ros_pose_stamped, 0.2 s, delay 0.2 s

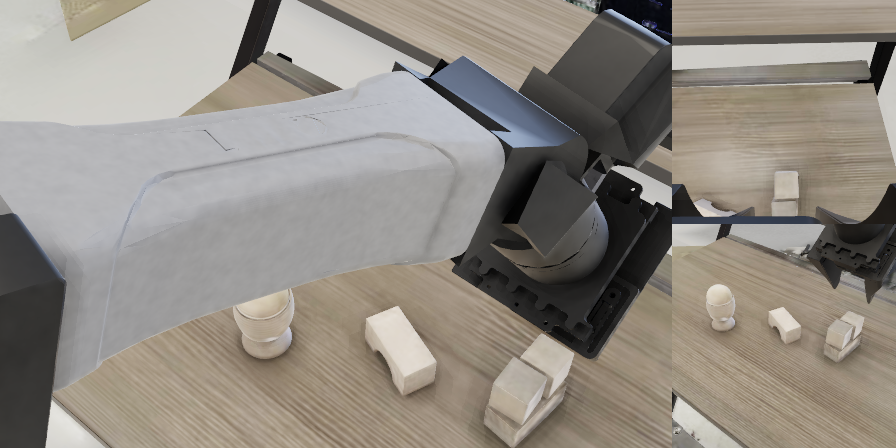R 342 -52 117, 59 -1 -81, -1 -100 1, 53. Camera -12 -177 593, 50 45 -74, 66 -75 0
pose: {position: {x: 0.3417, y: -0.0521, z: 0.1166}, orientation: {x: 0.950, y: -0.004, z: 0.311, w: 0.004}}
gripper: {position: 0.0531}

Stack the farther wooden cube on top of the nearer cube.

pose: {position: {x: 0.3355, y: -0.0550, z: 0.0888}, orientation: {x: 0.960, y: -0.002, z: 0.279, w: 0.001}}
gripper: {position: 0.0535}
